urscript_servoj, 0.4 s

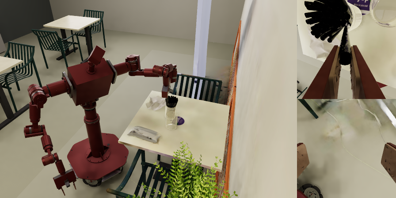R joints 119 -75 -86 -76 19 53 -8, 473 -413 -217, 42 0 -91, -1 -100 -1, 74. L joints -36 50 -13 -97 -104 129 -102, 482 473 281, -25 28 -93, 60 -71 -38, 8. Base. Head 44 49. Camera 1604 -521 1266, -67 49 -56, 59 81 0
servoj([2.0726, -1.3116, -1.5076, -1.3196, 0.3320, 0.9226, -0.1407]) # right
rq_move(0) # right
servoj([-0.6331, 0.8726, -0.2355, -1.7013, -1.8161, 2.2517, -1.7880]) # left
rq_move(227) # left
set_base([0.000, 0.000, 0.0000])
set_head([0.7720, 0.8498])

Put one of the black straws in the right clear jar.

servoj([-0.7092, 0.8898, -0.1867, -1.6652, -1.8626, 2.2494, -1.7830]) # left
rq_move(245) # left
set_base([0.000, 0.000, -0.0006])
